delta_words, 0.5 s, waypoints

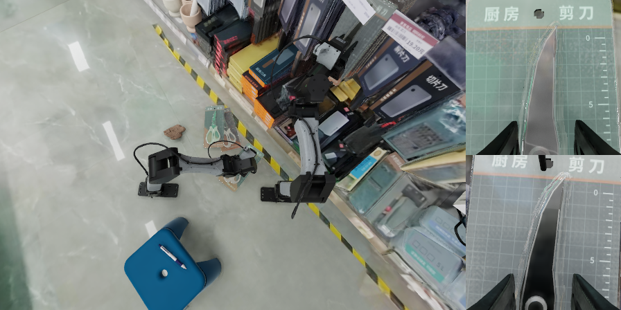R 324 432 487, 65 -41 64, 67 -8 -73, 41. L 34 939 260, 32 86 40, 78 0 -63, 41. Camera 957, -3 95 31, 100 3 0

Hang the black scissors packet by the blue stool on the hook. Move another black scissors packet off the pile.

R right 14 down 9 away 13 tipaway 1 cw 2 tipright 4 close 41 L left 3 down 4 near 1 tipnear 1 tipleft 1 close 41
